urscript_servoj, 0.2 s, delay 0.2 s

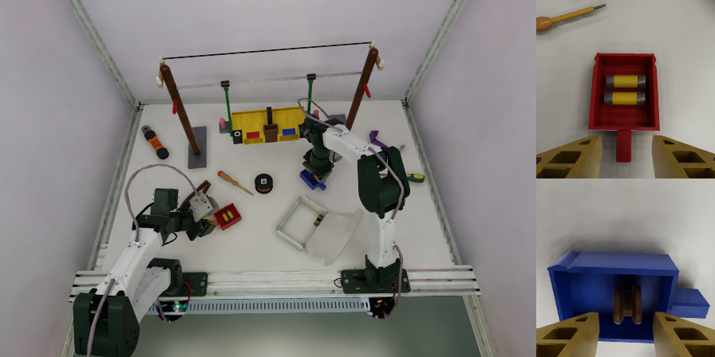R joints 23 117 90 -63 -1 75, 358 -153 45, 0 1 -100, -78 -62 0, 32. L joints -5 49 22 -35 33 44, 186 199 66, 35 -58 -73, -85 -52 2, 31. Camera -172 10 950, 50 0 -87, -1 -100 -1
servoj([0.4020, 2.0507, 1.5768, -1.0912, -0.0105, 1.3014]) # right
rq_move(167) # right
servoj([-0.0901, 0.8620, 0.3918, -0.6053, 0.5779, 0.7699]) # left
rq_move(169) # left

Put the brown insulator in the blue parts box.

servoj([0.4106, 2.0739, 1.5609, -1.0639, -0.0119, 1.3024]) # right
rq_move(167) # left
